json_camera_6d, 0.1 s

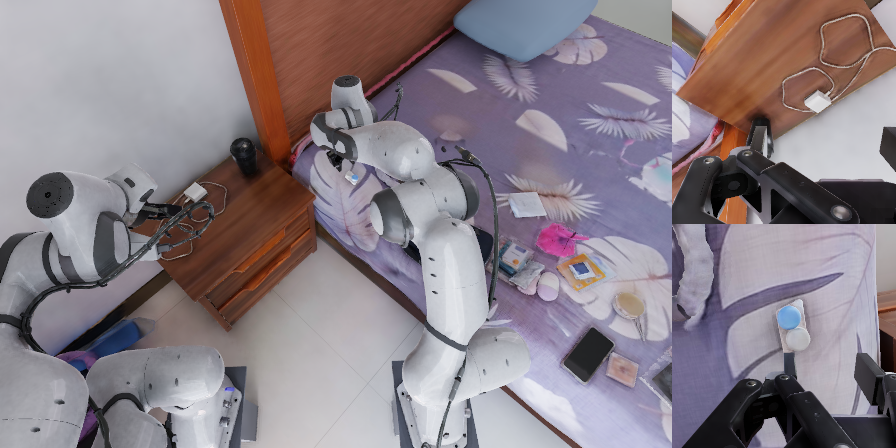R 33 -205 1324, 1 53 85, -81 50 -30, 52. L -415 -21 895, -1 6 100, -100 2 -1, 89. Camera 1135, -1 -51 -86
{"right": {"position": [0.033, -0.205, 1.324], "rotation": [0.580, 0.690, -0.434, -0.815, 0.496, -0.300], "gripper": 0.052}, "left": {"position": [-0.415, -0.021, 0.895], "rotation": [0.016, 0.998, -0.057, -1.000, 0.016, -0.010], "gripper": 0.089}}

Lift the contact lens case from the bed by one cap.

{"right": {"position": [0.032, -0.211, 1.329], "rotation": [0.594, 0.688, -0.418, -0.804, 0.515, -0.296], "gripper": 0.052}, "left": {"position": [-0.415, -0.021, 0.895], "rotation": [0.016, 0.998, -0.057, -1.000, 0.016, -0.010], "gripper": 0.089}}
